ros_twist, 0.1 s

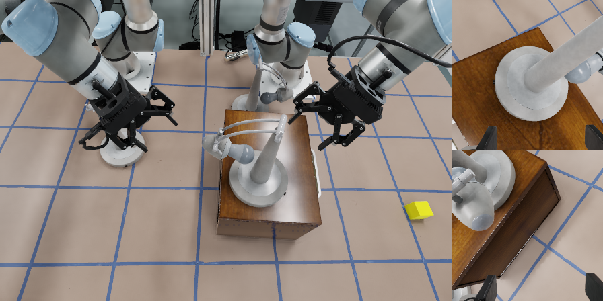R 547 -91 322, 7 48 -87, 58 -73 -36, 88. L 559 242 359, 17 -46 -87, -57 -77 29, 87. Camera 869 26 825, -50 6 -87, 1 100 7

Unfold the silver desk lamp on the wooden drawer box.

right_twist: {linear: {x: 0.010, y: 0.047, z: 0.013}, angular: {x: 0.27, y: -0.22, z: 0.25}}
right_gripper: {position: 0.088}
left_twist: {linear: {x: 0.020, y: -0.027, z: 0.011}, angular: {x: -0.19, y: -0.31, z: -0.31}}
left_gripper: {position: 0.088}
